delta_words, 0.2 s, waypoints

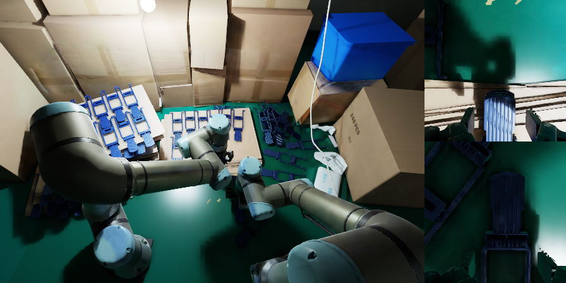R 143 977 362, 0 100 1, -100 0 7, 71. L 37 918 515, 0 100 6, -100 0 1, 59. Camera 992, 2 82 57, 100 -2 0

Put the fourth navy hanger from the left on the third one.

R up 13 tipaway 0 close 35 L left 21 up 48 near 6 tipaway 0 open 16
